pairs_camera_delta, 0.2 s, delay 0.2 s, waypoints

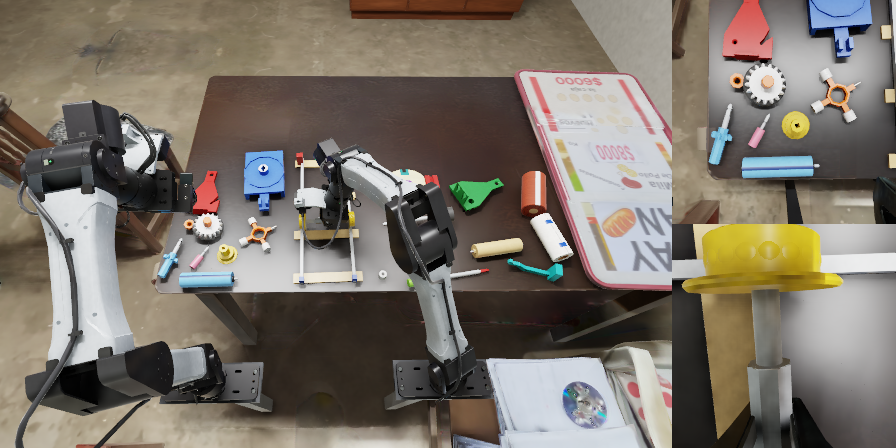R -24 -10 939, -25 51 82, -5 -86 51, 16. L -315 -48 648, -2 6 100, 100 -2 2, 98. Camera 843, 2 -51 -86

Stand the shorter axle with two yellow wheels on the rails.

R: position x=-4 y=-6 z=-5 rotation rx=-0.2 ry=-1.7 rz=+1.0 grip=-16 | L: position x=+0 y=+0 z=+0
